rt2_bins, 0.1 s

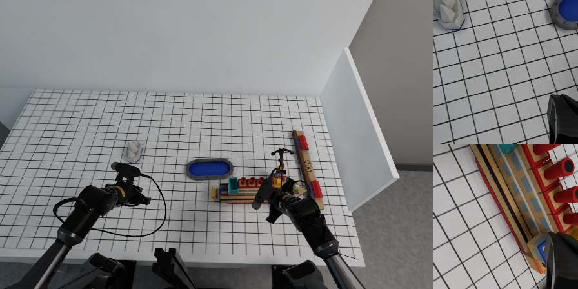R 222 -214 187, 49 18 -85, 82 -45 37, 0. L 225 217 192, 50 -18 -85, -30 -95 2, 0. Camera -101 -35 988, 54 0 -84, 3 -100 2

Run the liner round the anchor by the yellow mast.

0 128 128 128 128 129 129 153 128 128 128 128 128 128 153
